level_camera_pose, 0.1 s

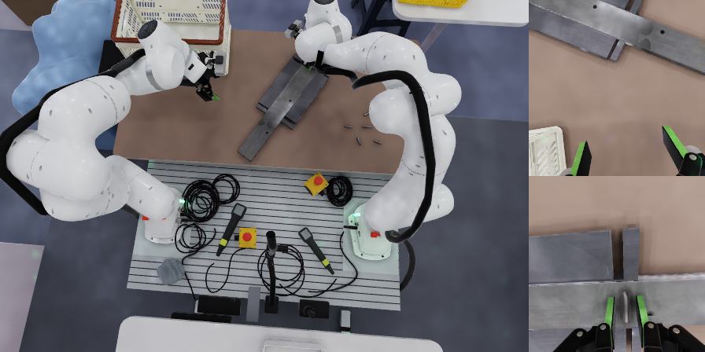R 194 1153 771, 0 100 0, 57 0 82, 27. L -165 1044 600, 42 91 0, 0 -1 -100, 88. Camera 1182, 1 97 25, 100 -1 0
R549788443500600500557500582027 L459761400542591500500499400088

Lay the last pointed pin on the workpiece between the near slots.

R552781439500600500555500583028
